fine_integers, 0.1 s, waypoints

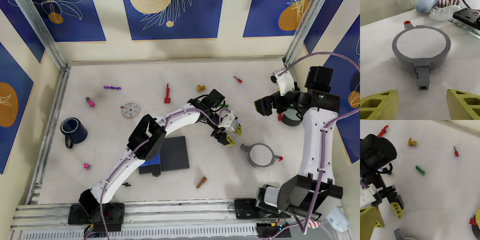R 320 -319 278, 63 36 -68, 49 -87 -1, 93. L 267 -238 67, -53 -76 -38, -81 58 -2, 45. Camera -175 -7 977, 51 0 -86, -3 -100 -1
31969,-31876,27778,-26169,-6748,-11331,9300,26690,-23847,6720,9086,-18010,6379,4522

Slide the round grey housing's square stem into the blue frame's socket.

31994,-31813,27748,-26189,-6759,-11401,9300,26334,-24165,6414,9327,-17859,6080,4530
